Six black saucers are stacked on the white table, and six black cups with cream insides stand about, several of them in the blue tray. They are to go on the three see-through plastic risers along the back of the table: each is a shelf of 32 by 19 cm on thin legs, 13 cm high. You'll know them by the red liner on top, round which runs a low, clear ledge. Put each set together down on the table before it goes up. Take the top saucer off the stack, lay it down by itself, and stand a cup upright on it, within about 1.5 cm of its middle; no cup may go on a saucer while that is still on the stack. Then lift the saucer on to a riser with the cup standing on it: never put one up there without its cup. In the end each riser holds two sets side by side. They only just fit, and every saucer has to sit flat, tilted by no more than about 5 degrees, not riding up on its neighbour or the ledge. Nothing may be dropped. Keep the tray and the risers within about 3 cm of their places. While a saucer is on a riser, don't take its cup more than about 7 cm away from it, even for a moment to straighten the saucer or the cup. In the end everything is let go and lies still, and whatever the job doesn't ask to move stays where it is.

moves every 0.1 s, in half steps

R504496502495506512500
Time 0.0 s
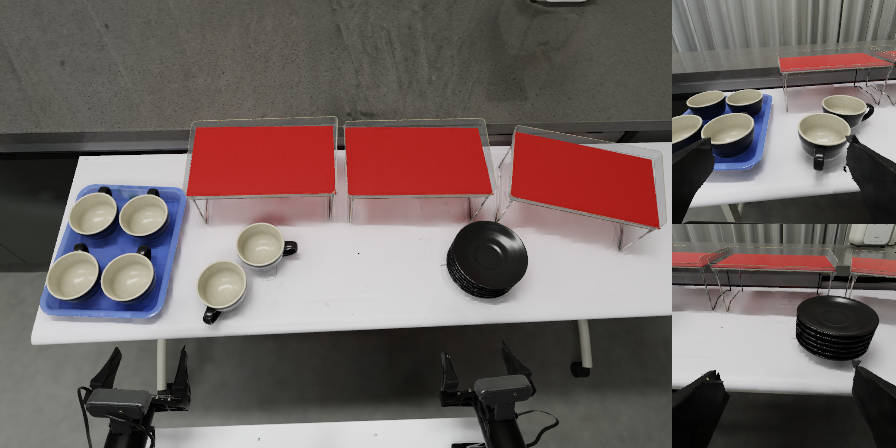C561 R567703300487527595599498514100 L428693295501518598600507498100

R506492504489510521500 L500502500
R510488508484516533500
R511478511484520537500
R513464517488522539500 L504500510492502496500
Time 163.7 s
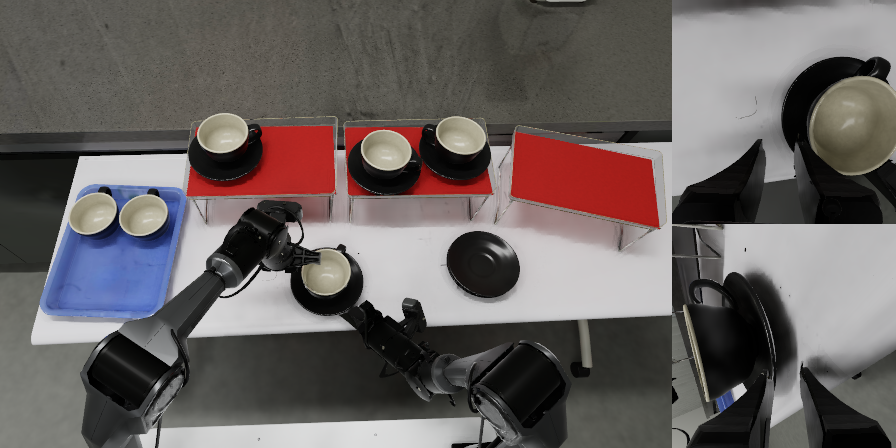C561 R514729323447554566534584458021 L478706342508598520600493494021

R483492527508502504500 L407498513508480498500
R483492525508502504500 L407502515508480498500
R481490523508500504500 L407504517508480500500
R483486519508500504500 L433508515506486500500
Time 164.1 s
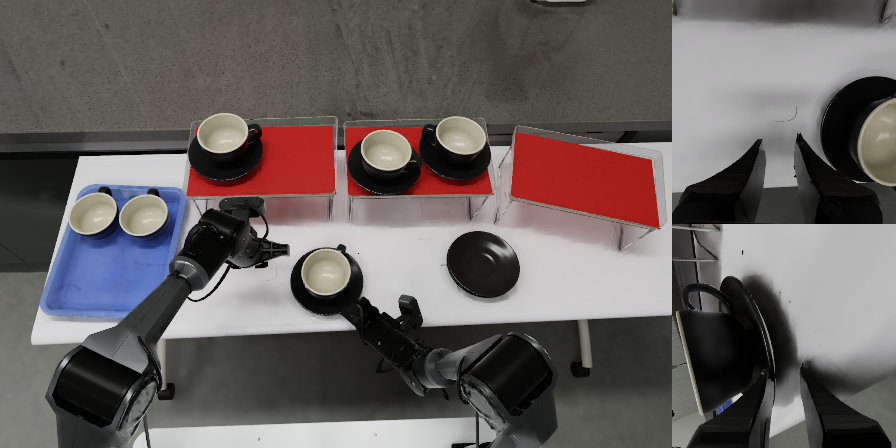C561 R513731326448554566534584458021 L464704344507597525599491505021

R483486517508498504500 L433510517506486500500
R483488517506498504500 L423510520506484502500
R481490519506500504500 L411510522506482502500
R483488517506500504500 L431510519506486502500
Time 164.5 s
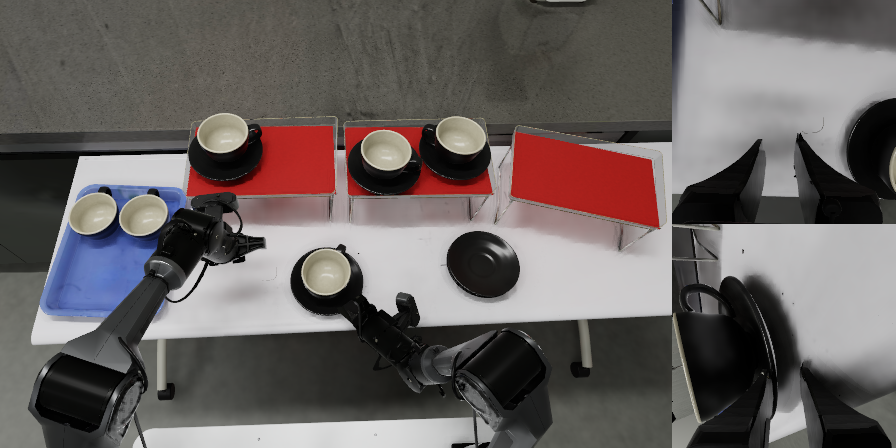C561 R512732327448553567534585458021 L452704346505596528599491514021

R485486513506498504500 L431512521506486502500
R490486509506498504500 L425512522506484502500
R490486507506498504500 L413512526506480502500
R490486507506498504500 L433512521504484502500
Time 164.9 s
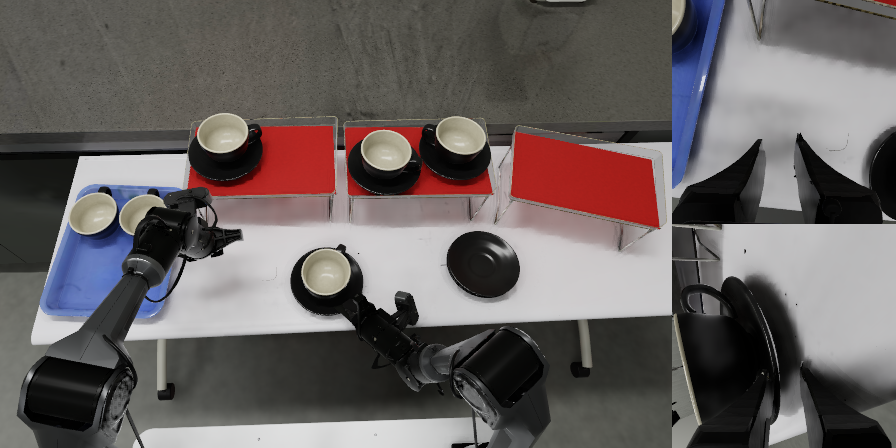C561 R511732328448553567533585459021 L441704349502595531597491523021

R492486506506498504500 L431512519504486502500
R492486506 L423514520504484504500
R492488506 L411514524506482504500
R494492504 L431514519504486502500
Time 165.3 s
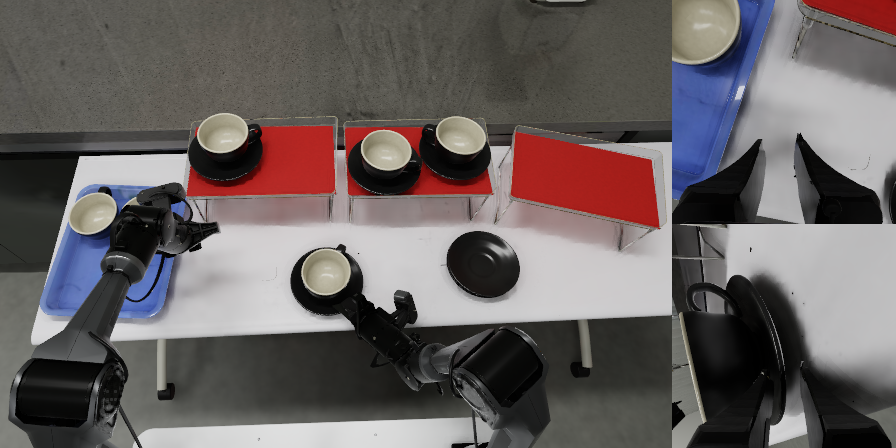C561 R511731328447552567533586460021 L431703351499595532595491529021

R496494502502500502478 L431516523504486502500
R498496500500500500478 L423518526504484504500
R500498500500500500492 L412516532504482504500
R498496500500500500494 L431514527504486502500
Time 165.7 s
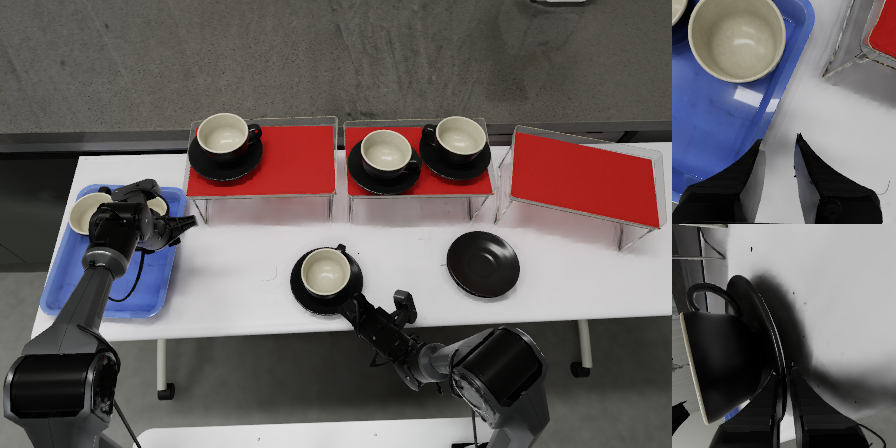C561 R510731328447551567532586460006 L418704353494594533592492539021

R498496500502500500494 L430514531504488502500
R498496500502500500494 L424514534502486504500
R500496502 L414514540502484504500
R500496502 L433516527502488502500
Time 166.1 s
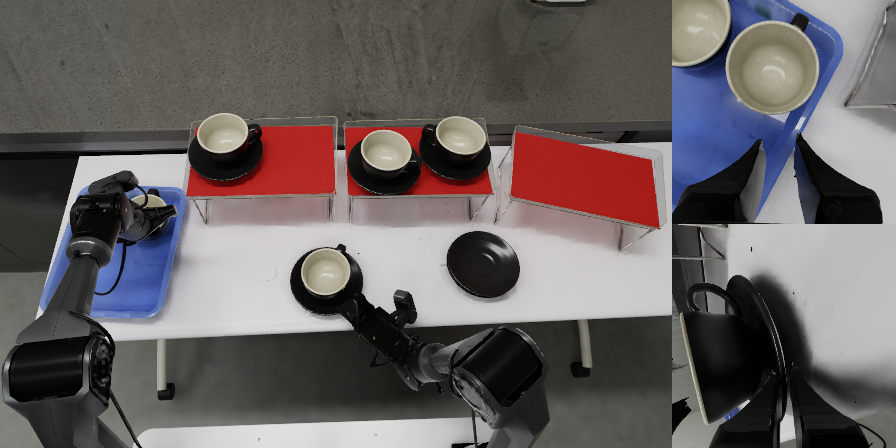C561 R510731328447551567532586460006 L407704358491594534589492545021

R500484502 L431518525500488502507
R500472502 L423518528500488502507
R498466504 L418518534500486502500
R506452492504500504494 L425518528500488502500
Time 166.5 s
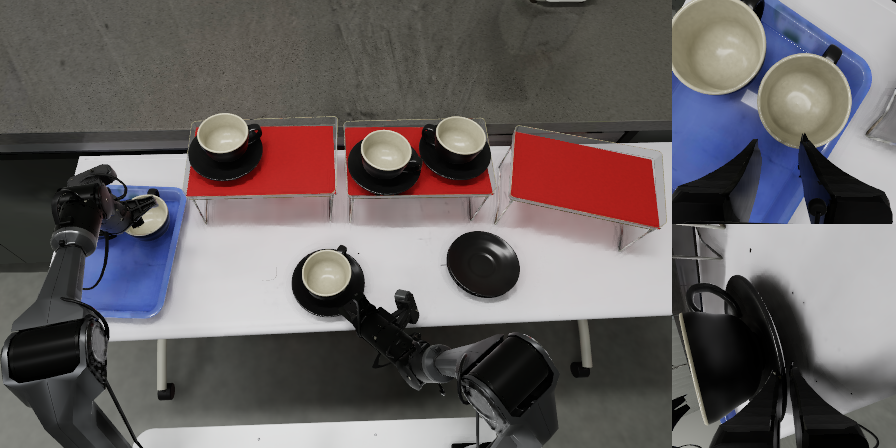C561 R511730327448554566535584458006 L398705361489594534586493550028

R515440483508500506494 L435518523500490502500
R530434467510502508494 L457514514500494502500
R538430460511502511494 L474510509
R538438464509504510494 L486506505
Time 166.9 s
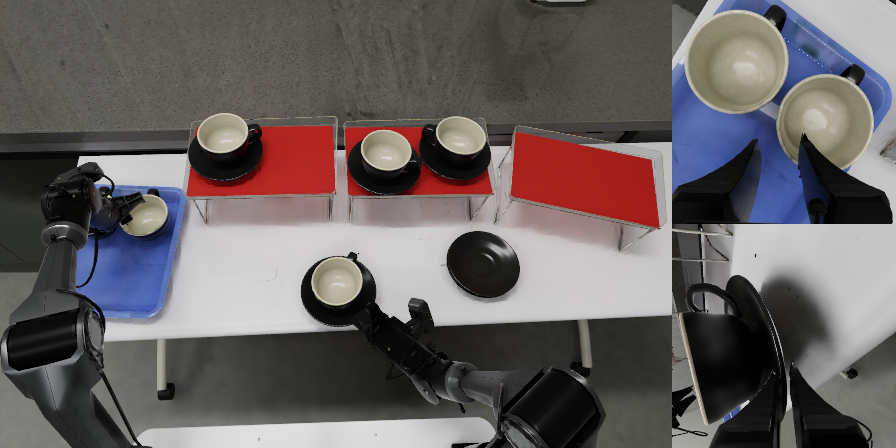C561 R518723320449555566536583458006 L391707364487594532584493554028

R534432500509510510494 L488504505
R530422534510516508494 L488504505
R527420553510518508494 L490506506
R525412559510520508494 L492506504
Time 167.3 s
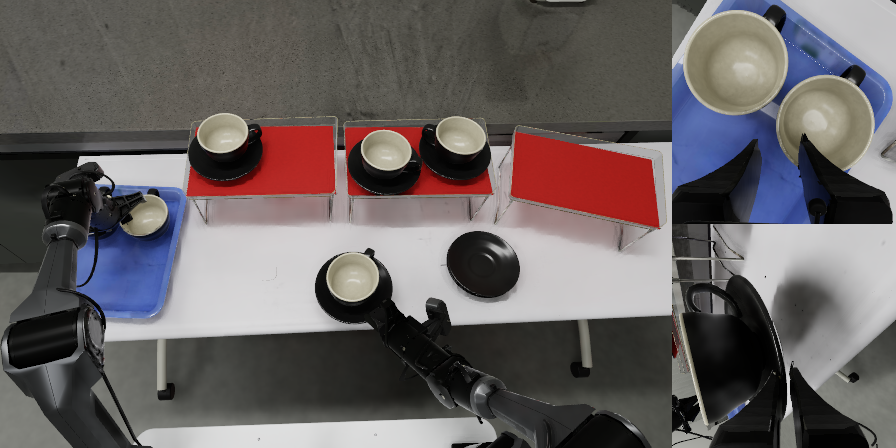C561 R524716321453556568533583455006 L391708364487594532584493554028

R527406561511520511494 L494502504
R527408557512518509494 L494500504
R534404552512520509494 L496498504
R536402548512520509494
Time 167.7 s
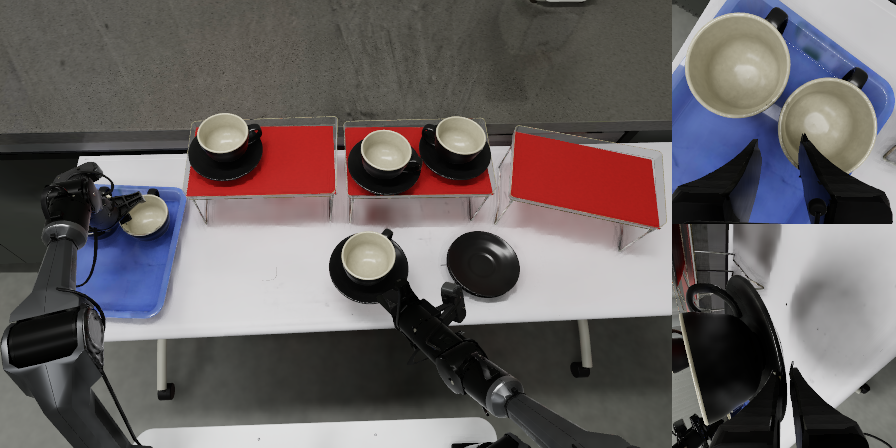C561 R530706326460556572529583452006 L390708364487594532584493554028

R536404544512518509494
R540402540514518509494
R544398536514518507494
R544402534514518507494
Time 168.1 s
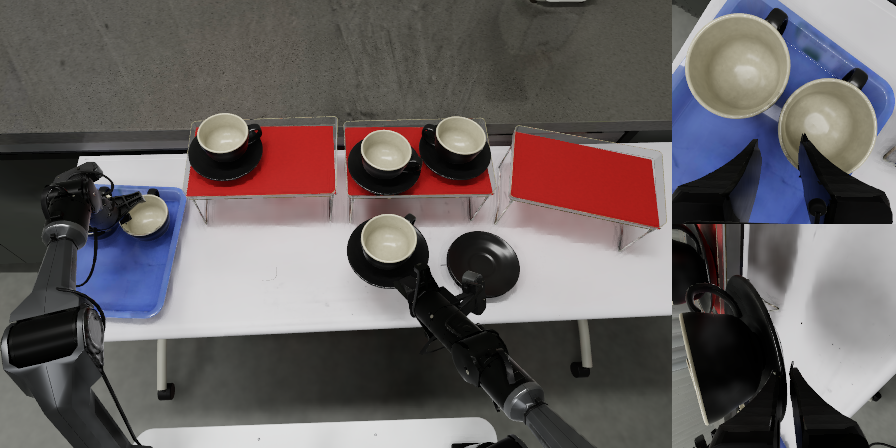C561 R537696330467556576524583449006 L390708364486594533584493554028

R548402538514522507494
R552402541514524507494
R552406541514522505494
R554408549516522505494
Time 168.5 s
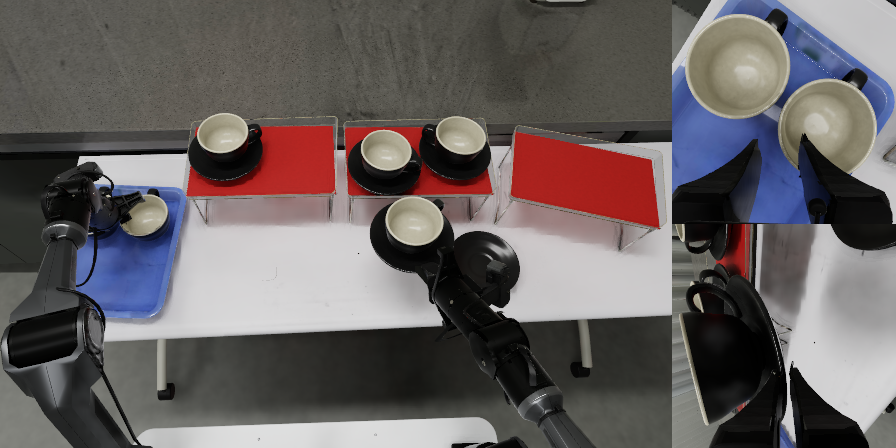C561 R545686333476556579518583447006 L390708364486594533584493554028

R557412557516524505494
R555418559516524505494
R555430569514524505494
R558442577514524505494
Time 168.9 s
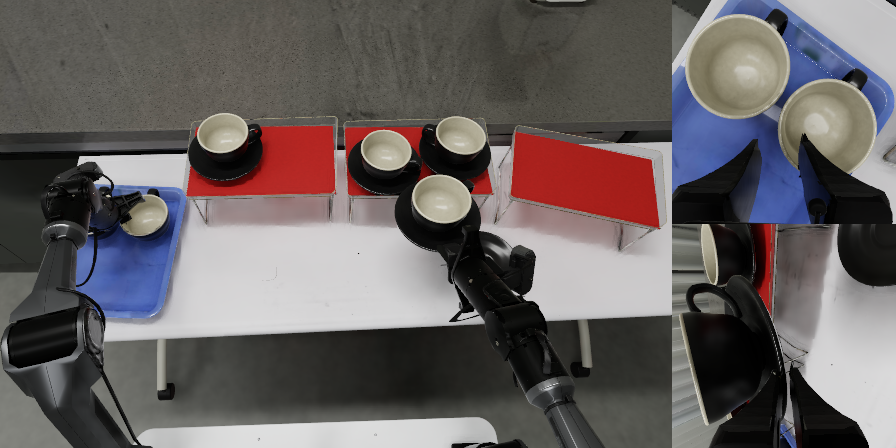C561 R554679340485555582511583446006 L390708364486594533584493554028

R556448577514522503494
R560450575514522503494
R564448575516522503494
R565446571516520503494
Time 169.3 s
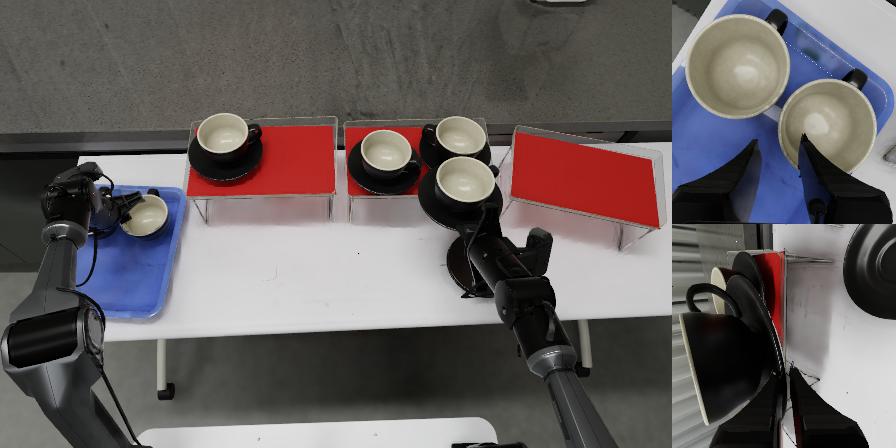C561 R564678349495557582505582444006 L390708364486594533584493554028

R569446569518520503494
R573446570518520501494
R569446563518520501494
R575446562518520501494
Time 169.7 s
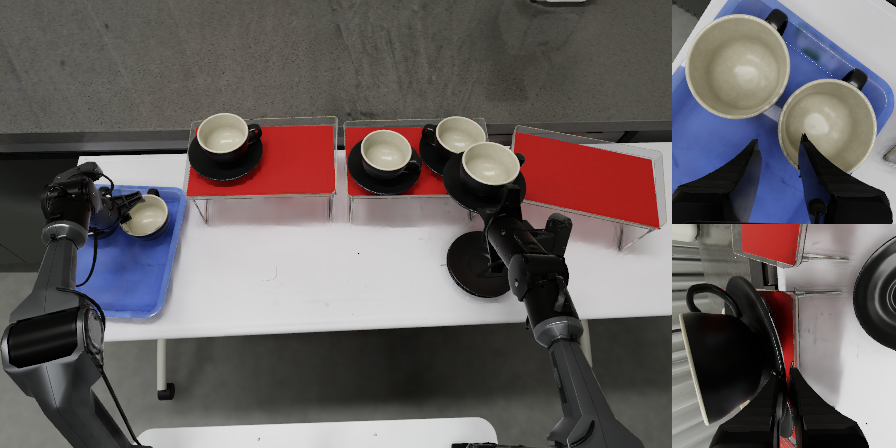C561 R573677357503557582500582443006 L390708364486594533584493554028

R579446560518522501494
R577444556520520499494
R580444550520520499494
R586444548520520497494
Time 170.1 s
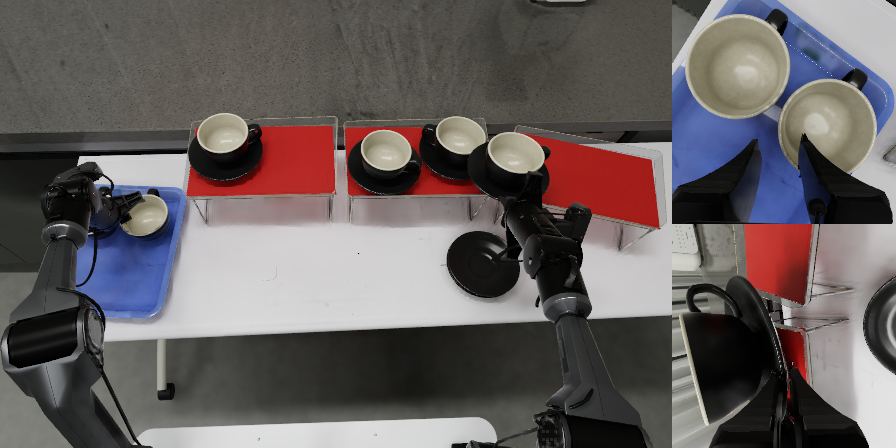C561 R586678365512558581493582443006 L390708364486594533584493554028

R584442546520520497494
R588442542520520497494
R590440538522520497494
R586440534522520495494
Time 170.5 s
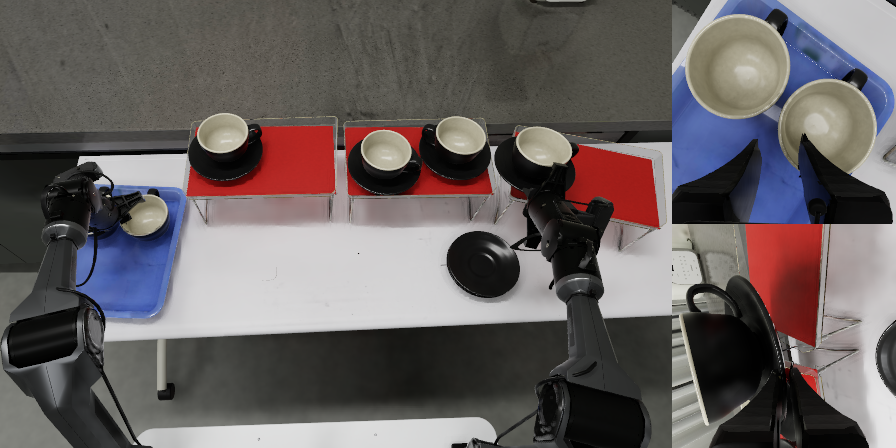C561 R597679369519558579488581443006 L390708364486594533584493554028

R589440530522520495494
R591436530522520495494
R589434528522518493494
R593432523522518493494
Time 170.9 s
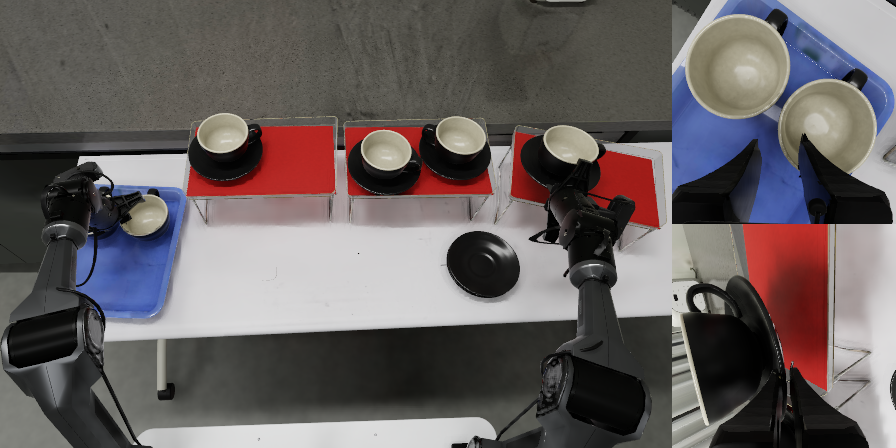C561 R612681373527559576482581444006 L390708364486594533584493554028

R595434519522518491494
R589432516522518491494
R591432513524518491494
R594430511524520491494
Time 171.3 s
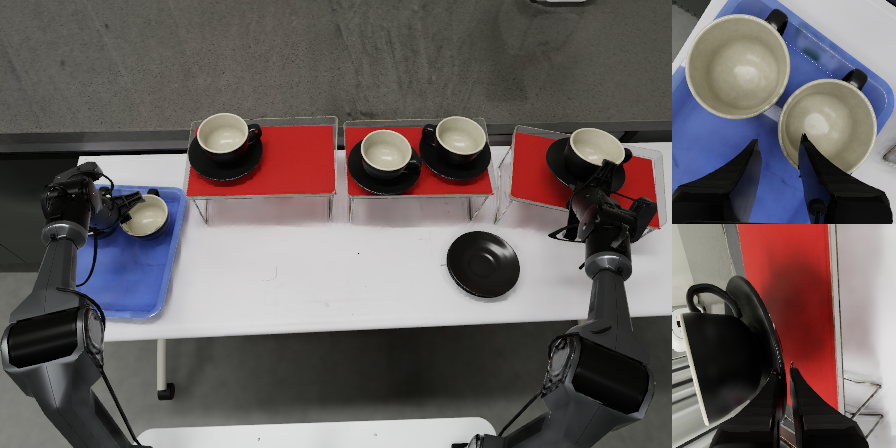C561 R625684375534559573477581446006 L390708364486594533584493554028

R592426507525518489494
R594426507525518489494
R592426507525516487494
R586426508525516487494
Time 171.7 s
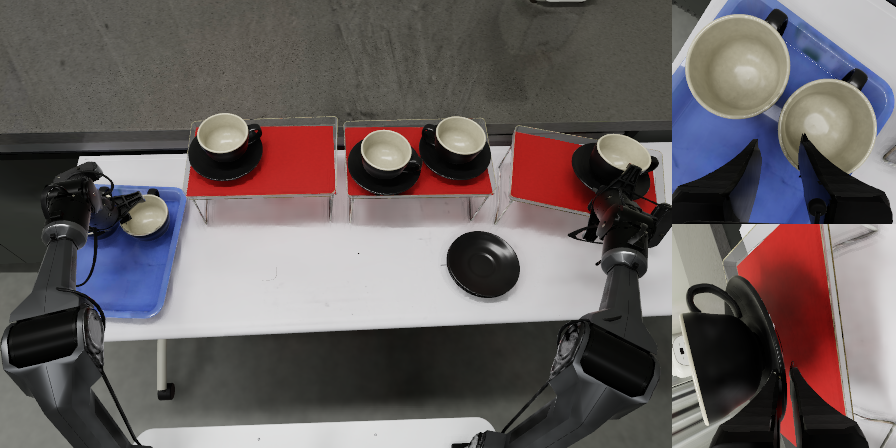C561 R637687375540559570472580447006 L390708364486594533584493554028

R572428512525512487494
R555428517525510487494
R545422518525506485494
R537416520527506485494
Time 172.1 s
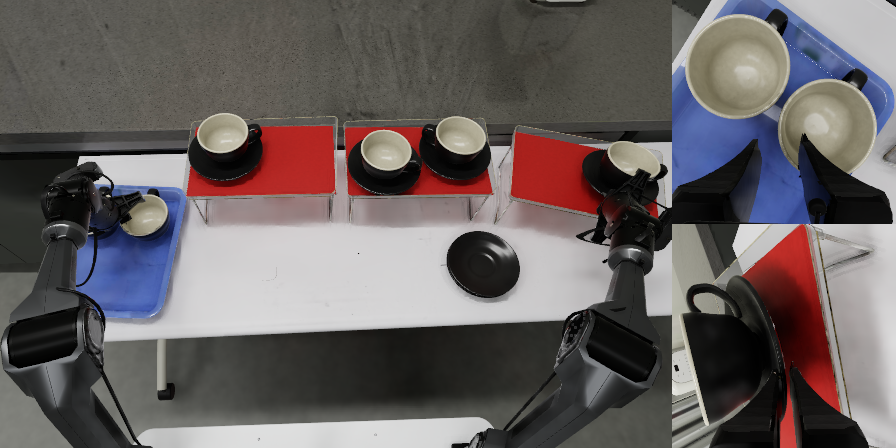C561 R645692376542561567469579447006 L390708364486594533584493554028

R531410518527504483494
R527406517529504483494
R527404517529504483494
R525406517529504485494
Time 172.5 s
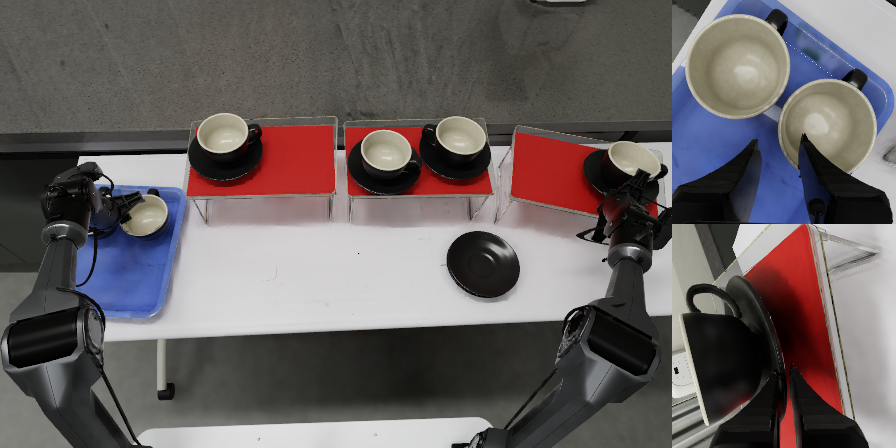C561 R647694378543560567469580448006 L390708364486594533584493554028

R525410517527504485494
R523412515525504485495
R521410511525504487494
R518408509525504487495
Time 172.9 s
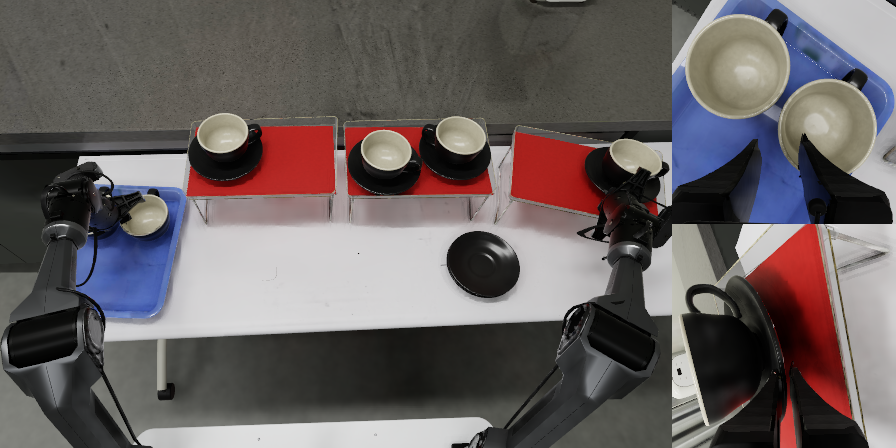C561 R649695380543559568470581449006 L390708364486594533584493554028

R518408505523502487495
R516408505523502487495
R516408505523504487495
R516408505523504487495
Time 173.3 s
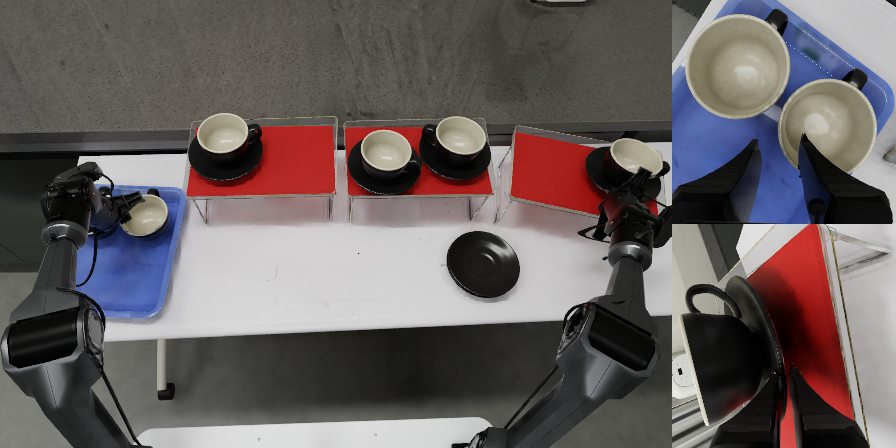C561 R649694380544559568469581450006 L390708364486594533584493554028

R514412505523504487495
R510422502519502487495
R506442502514500491495
R502470502506500494495
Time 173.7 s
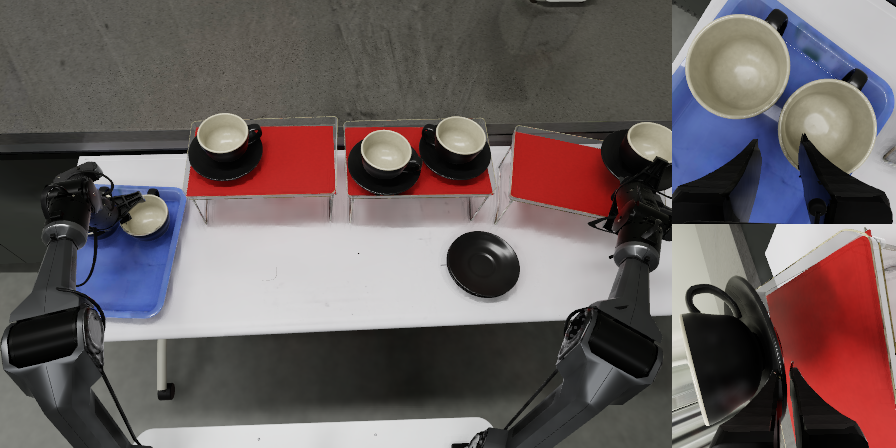C561 R651684381548549573474587458006 L390708364486594533584493554028

hold
R498512500
R498514500
R498514500
R498512500
R498512500
R498512500
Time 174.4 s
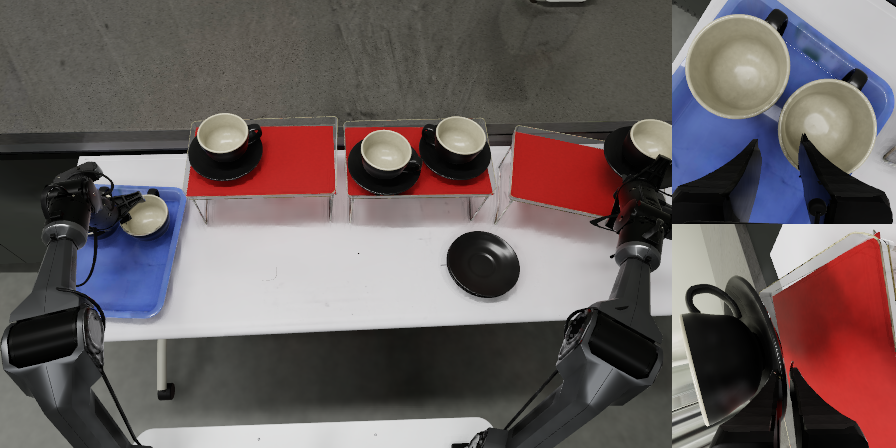C561 R651683381548549573474587459006 L390708364486594533584493554028

R498510500
R498506500
hold
hold
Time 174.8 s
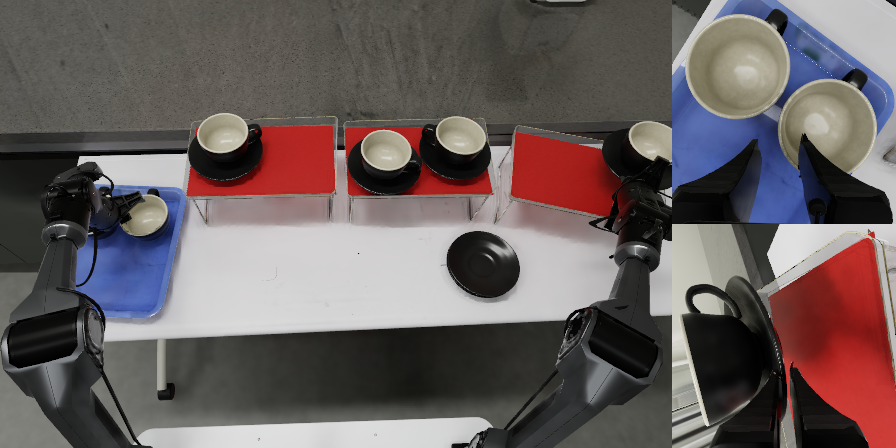C561 R651684381548549573474587458006 L390708364486594533584493554028

hold
R498518498
R496534498
R498546496
R498546496
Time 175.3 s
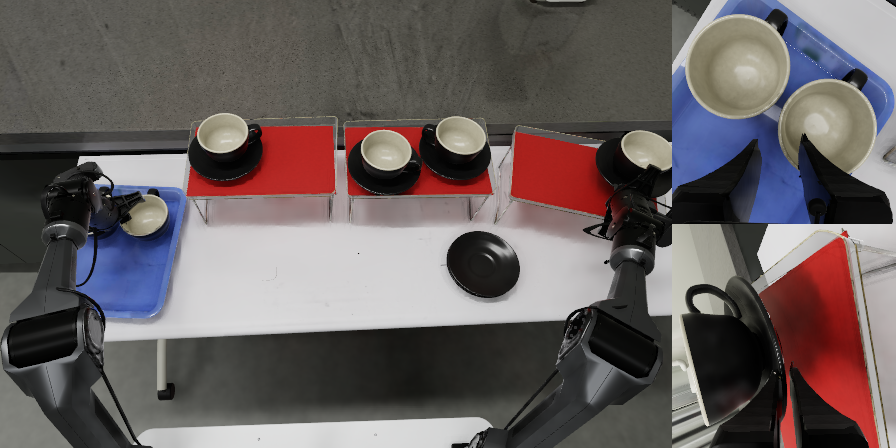C561 R650690379547551572473586456006 L390708364486594533584493554028

R500538500
R504532502
R504526504
R504522504504500498495
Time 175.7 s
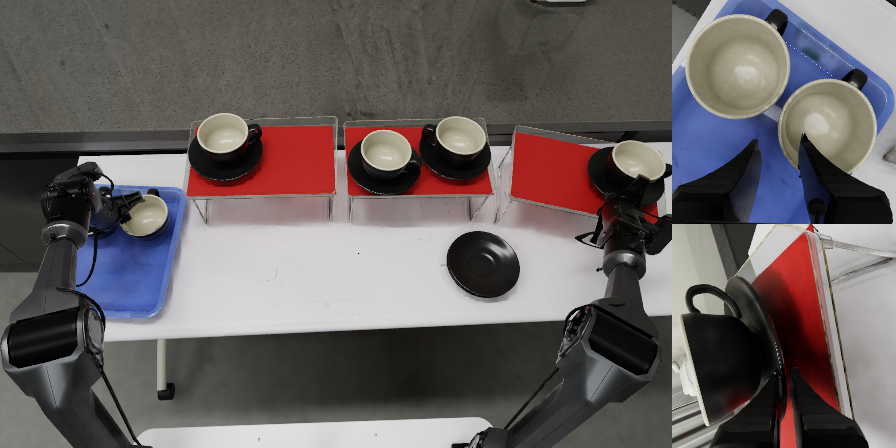C561 R650696379547551572473586456006 L390708364486594533584493554028

R504518502502500500495
R504518500
R502518500
R502516498
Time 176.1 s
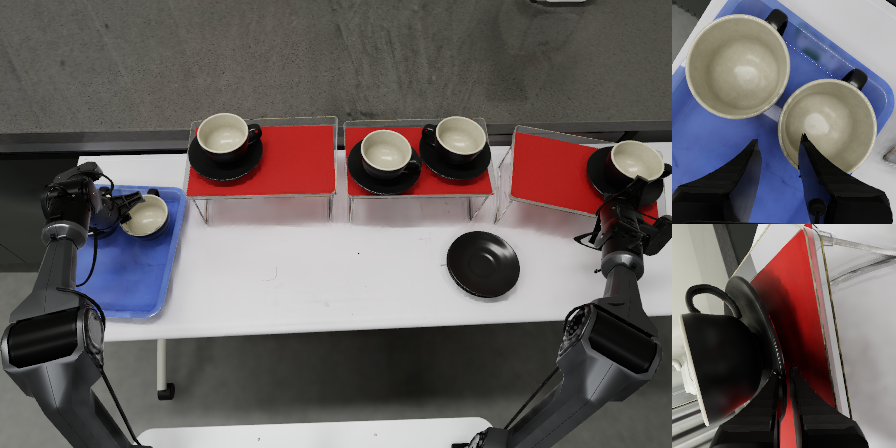C561 R650697379547550573474587457006 L390708364486594533584493554028

R502516498498502502514
R502516498498502502513
R502518496498502504508
R500530494494500506500
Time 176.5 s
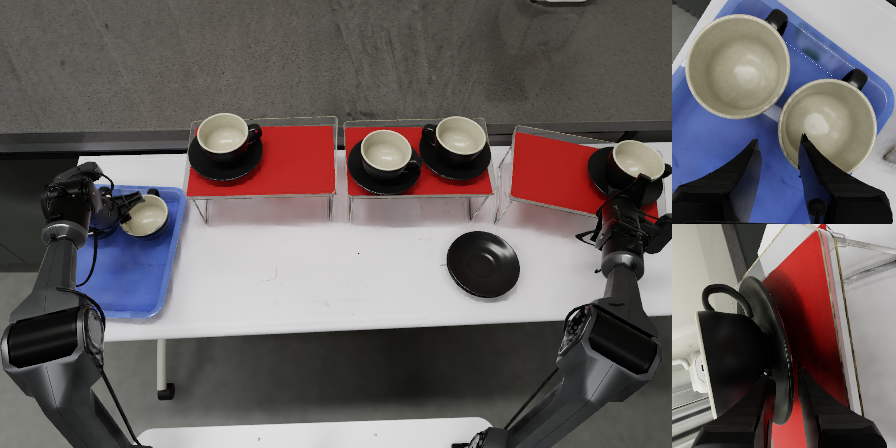C561 R651695380548547574476588460018 L390708364486594533584493554028

R498530494492500506500
R498528494492500506500
R493518484492502508500
R487506473490502507500
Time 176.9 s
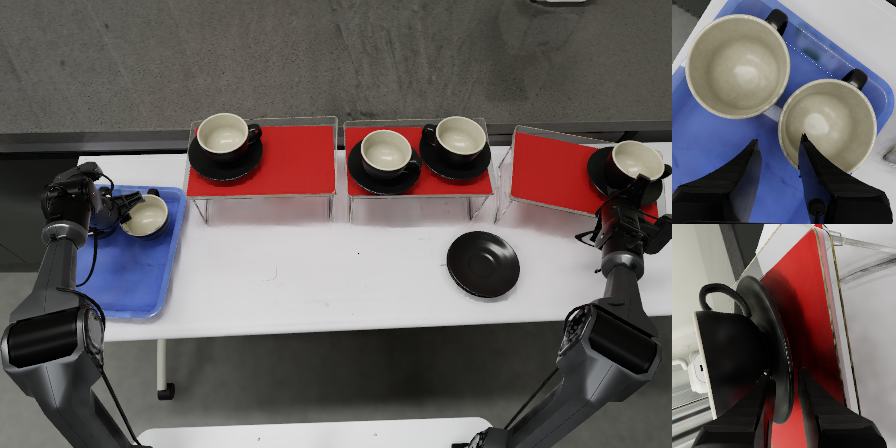C561 R650696379548548573474588459018 L390708364486594533584493554028

R480498465490500507500
R476496459488500507500
R465500442488500507500
R457510428486500509500
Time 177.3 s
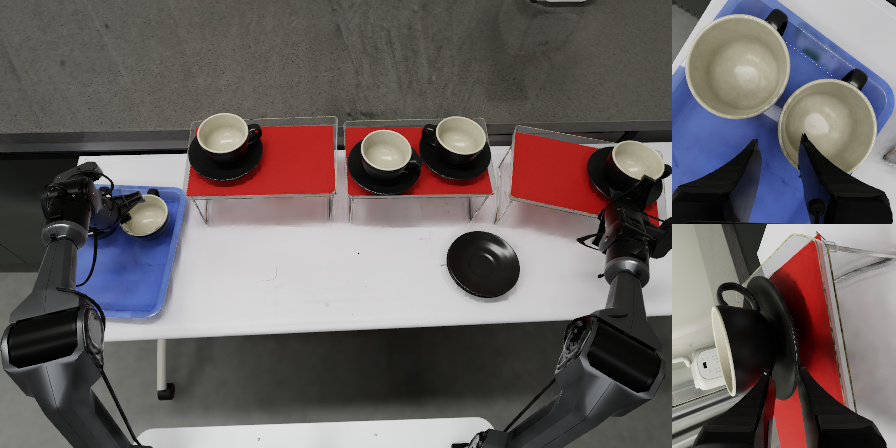C561 R646690373548549573474587458018 L390708364486594533584493554028

R463526438486500509500
R457536440484498509500
R449542437484498509500
R437546431483496511500
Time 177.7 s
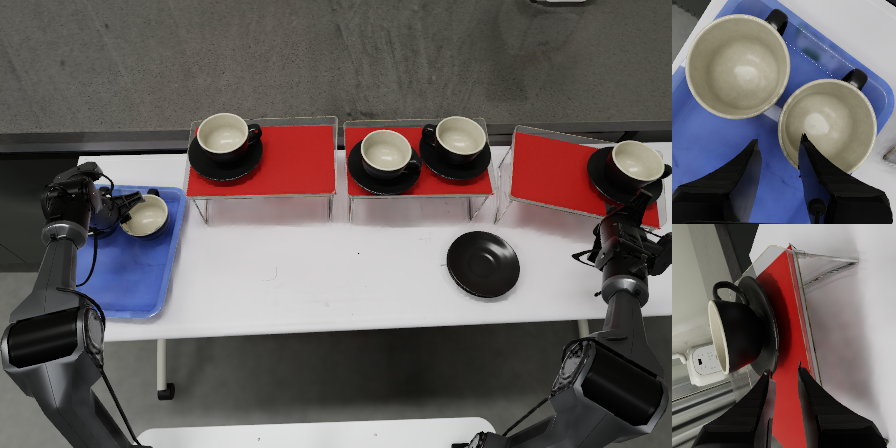C561 R640689363547552572472585456018 L390708364486594533584493554028

R452544452486498509500
R442548463486492509500
R429554469484490509500
R416560464482486509500
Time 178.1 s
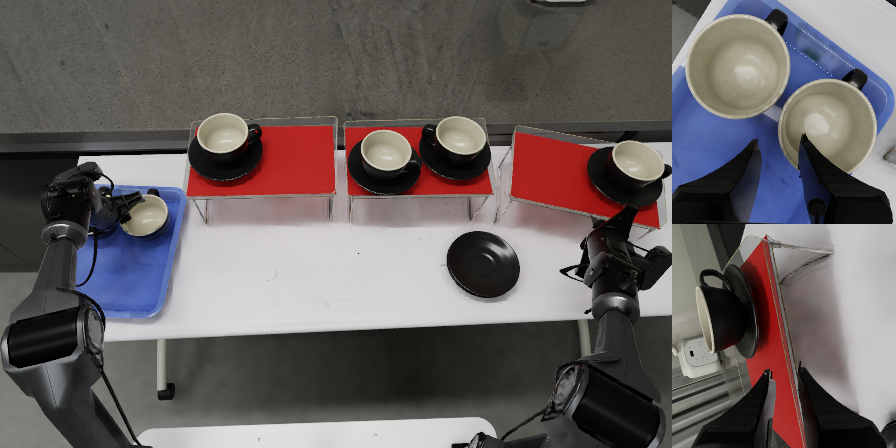C561 R632689358544554572472584453018 L390708364486594533584493554028

R435556475486490509500
R437558473484488509500
R429562470484486507500
R417568468484484509500
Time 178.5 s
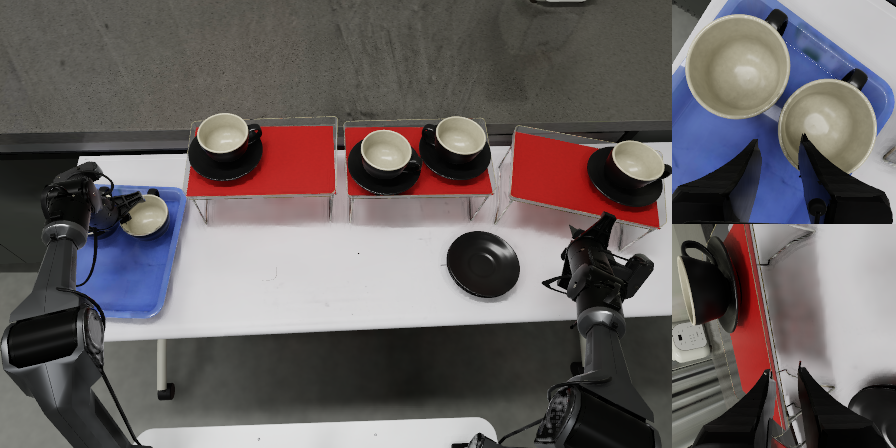C561 R620692353538557573475582449018 L390708364486594533584493554028

R435562477484488509500
R437564473484488507500
R432568465482488507500
R422576456480484509500
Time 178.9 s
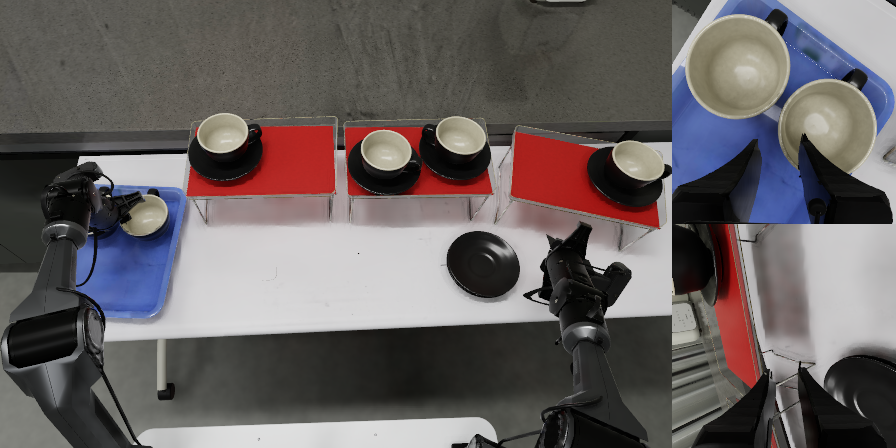C561 R610695348532559574478581446018 L390708364486594533584493554028

R442568467482488507500
R444570463482488507500
R438572457480486507500
R426580448478484507500
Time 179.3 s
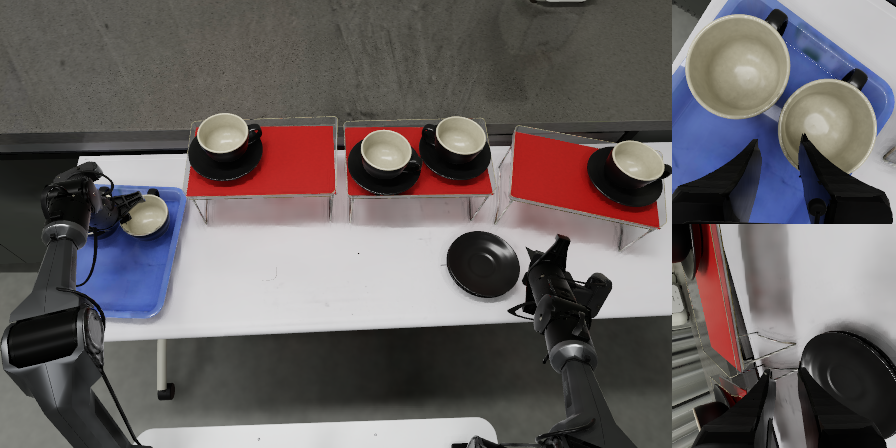C561 R600698343526560575482580443018 L390708364486594533584493554028

R444572459480488507500
R446574455480488507500
R445578447478486505500
R437584439476484505500
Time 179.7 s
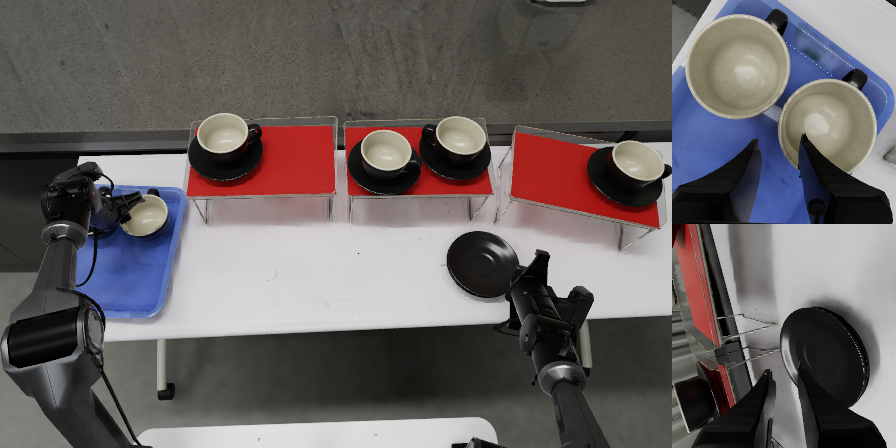C561 R591702337520562576485578440018 L390708364486594533584493554028

R450578452476488505500
R460582460474490505500
R468588468472490505500
R470592468472492505500
